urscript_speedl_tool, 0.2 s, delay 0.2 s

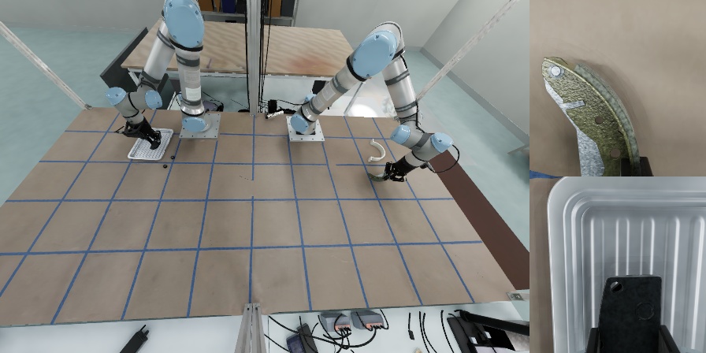R -625 757 655, 0 100 1, -100 0 2, 40. L 753 747 444, 0 100 -1, 29 -1 -96, 9. Camera 805, 5 86 50, 100 -6 0

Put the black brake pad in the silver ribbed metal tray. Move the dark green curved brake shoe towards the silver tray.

speedl(in_tool([0.003, -0.003, 0.001, 0.00, 0.00, 0.00]), a=5) # right
rq_move(255) # right
speedl(in_tool([0.000, 0.000, 0.000, 0.00, 0.00, 0.00]), a=5) # left
rq_move(255) # left
